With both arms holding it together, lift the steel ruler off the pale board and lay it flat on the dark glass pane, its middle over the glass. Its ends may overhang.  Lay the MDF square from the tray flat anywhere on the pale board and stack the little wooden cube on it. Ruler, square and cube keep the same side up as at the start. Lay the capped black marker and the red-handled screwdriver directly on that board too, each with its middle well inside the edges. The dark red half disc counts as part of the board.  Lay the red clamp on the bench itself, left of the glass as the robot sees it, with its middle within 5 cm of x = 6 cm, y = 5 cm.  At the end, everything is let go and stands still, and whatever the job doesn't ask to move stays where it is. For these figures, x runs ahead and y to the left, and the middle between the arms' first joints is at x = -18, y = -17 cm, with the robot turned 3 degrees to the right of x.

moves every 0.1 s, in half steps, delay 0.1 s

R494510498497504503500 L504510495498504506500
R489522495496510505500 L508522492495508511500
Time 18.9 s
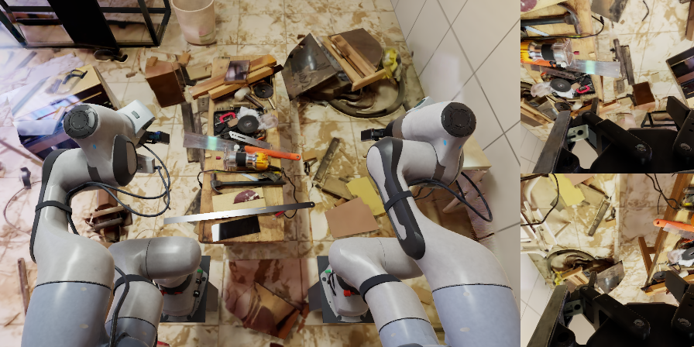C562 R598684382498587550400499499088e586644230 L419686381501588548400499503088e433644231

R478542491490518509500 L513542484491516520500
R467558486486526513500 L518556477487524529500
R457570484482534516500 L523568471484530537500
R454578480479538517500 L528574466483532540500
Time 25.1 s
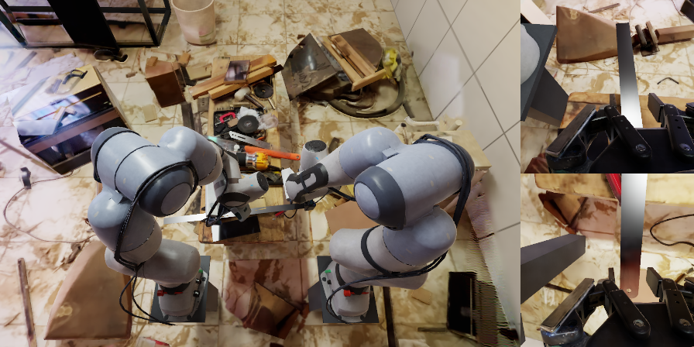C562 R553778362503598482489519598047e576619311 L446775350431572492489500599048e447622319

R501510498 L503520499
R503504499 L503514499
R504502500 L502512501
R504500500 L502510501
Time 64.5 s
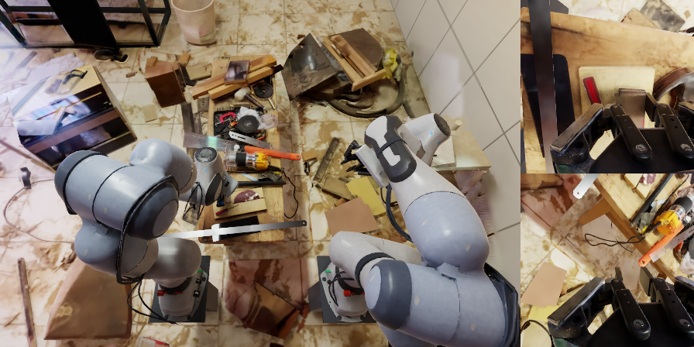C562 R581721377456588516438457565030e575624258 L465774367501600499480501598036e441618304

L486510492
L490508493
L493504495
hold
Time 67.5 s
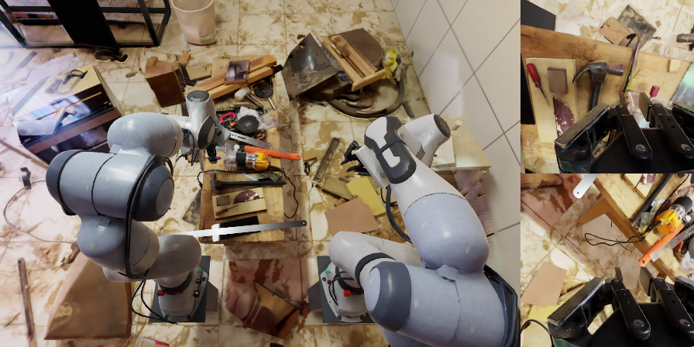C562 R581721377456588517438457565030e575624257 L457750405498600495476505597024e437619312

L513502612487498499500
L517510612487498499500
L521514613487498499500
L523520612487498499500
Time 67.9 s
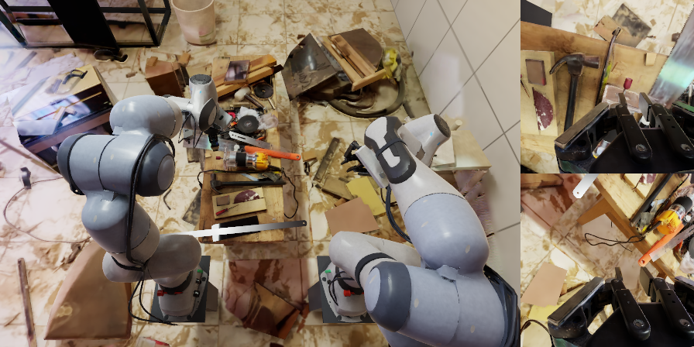C562 R581721377456588517438457565030e575624257 L458749419499600492475508596024e435623325

L529526610487498501500
L534532608487498501500
L540536604487498501500
L545540602487498501500
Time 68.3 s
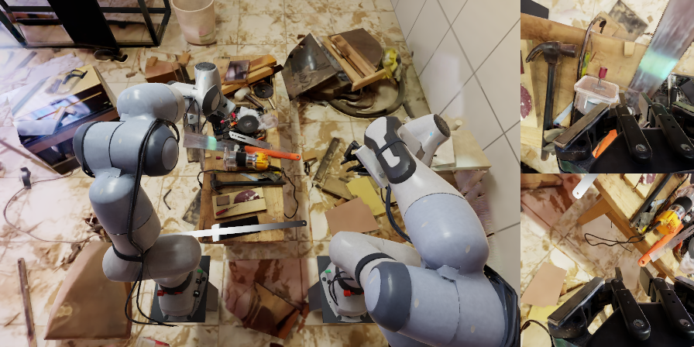C562 R581721377456588517438457565030e575624257 L461752431499599488473511596024e434630337

L546544600488498502500
L546546600488498502500
L541542592490500502500
L538538584490500502500
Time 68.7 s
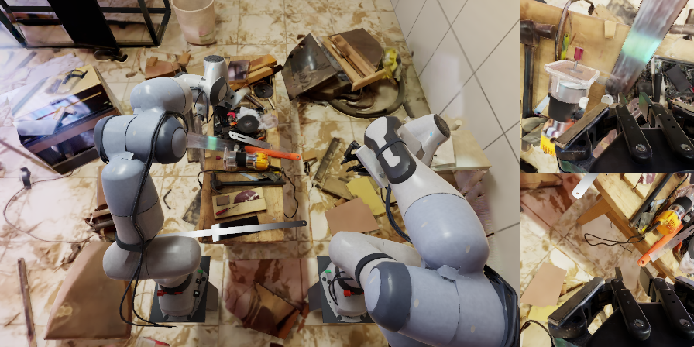C562 R581721377456588517438456565030e575624257 L467758445500599484472515595024e435641351

L527528559492500503500
L524522552492500503500
L521518546494500504500
L520516544494500504500
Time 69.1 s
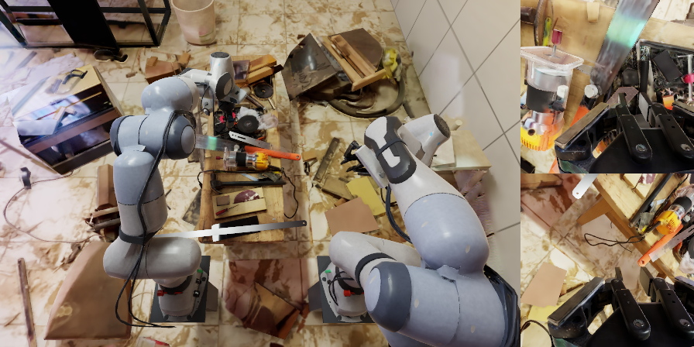C562 R581721377456588517438456565030e575624257 L470762452500598482471517594024e437650358

L517512536494502504500
L515514530494502504500
L514514528494502504500
L513512525
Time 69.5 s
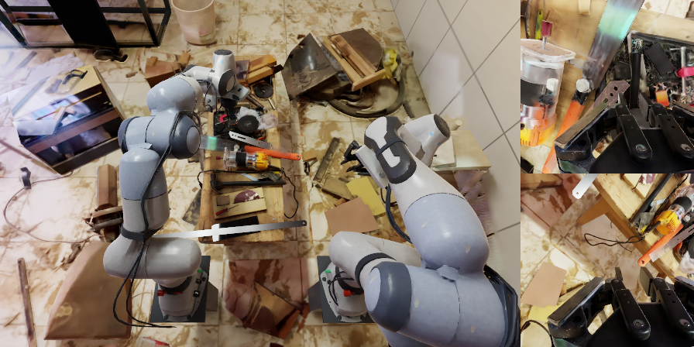C562 R581721377456588517438456565030e575624257 L472763456500598480471519594024e439656362

L515512526
L515512526
L516512524
L511510520
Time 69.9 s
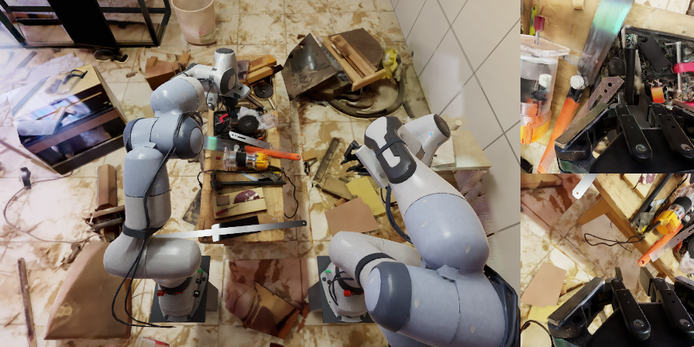C562 R581721377456588517438456565030e575624257 L473764459500598480470519594024e440659364

L509508515
L507506509
L506504507
L505504504
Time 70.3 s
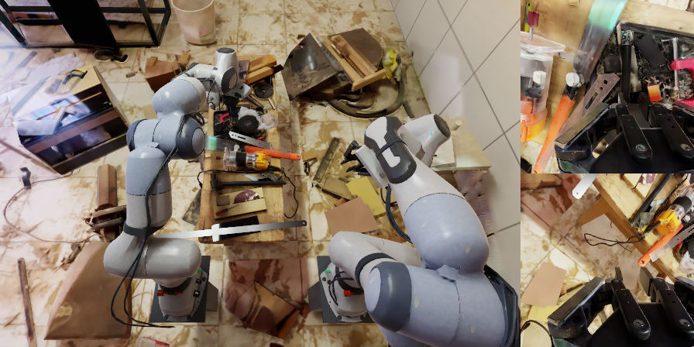C562 R581721377456588517438456565030e575624257 L474765460500598480470519594024e440662365

L506502502
L507502505
L507502505
L502502505
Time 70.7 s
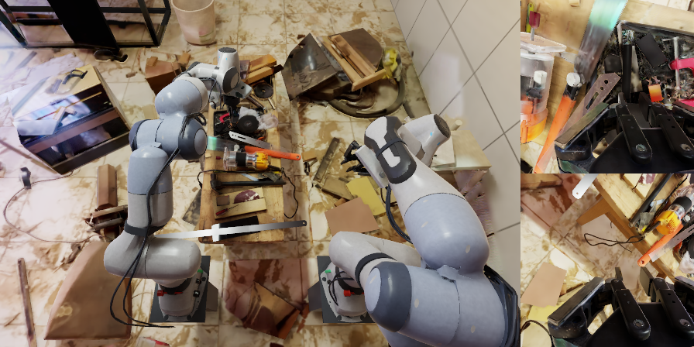C562 R581721377456588517438456565030e575624257 L475765460498598479471520594024e442663366

hold
hold
hold
hold
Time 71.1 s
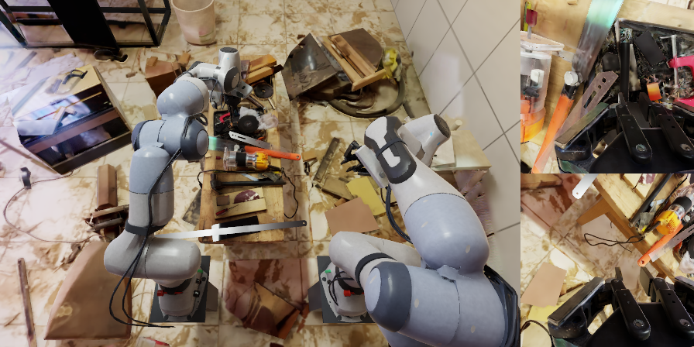C562 R581721377456588517438456565030e575624257 L475766461498598479471520594024e442664366

L500498496
L502498496
L500498496
L500498496
L500498496
L500498496
L500498496
L500498496
L500498496
L500498496
L500498496
L502498496
L502498496
L504512495496500498500
L505526493493502497500
L506538492491504496500
L509544495491502496500
L511542500493500495500
